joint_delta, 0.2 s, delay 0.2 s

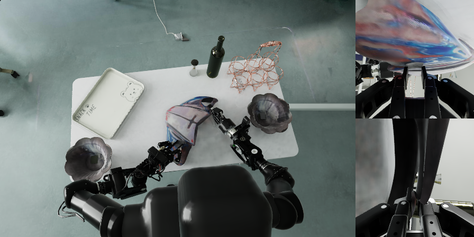R joints 18 -11 44 55 -52 6 23, 478 -145 66, 86 47 -19, 19 6 98, 10. L joints -25 33 -7 -110 129 2 26, 289 39 95, 58 -66 -47, 72 69 -7, 26. Camera 74 49 1166, 31 -1 -95, -8 -100 -1

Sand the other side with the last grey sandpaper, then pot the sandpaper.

R497498497497500500491490 L518508484513477529503474
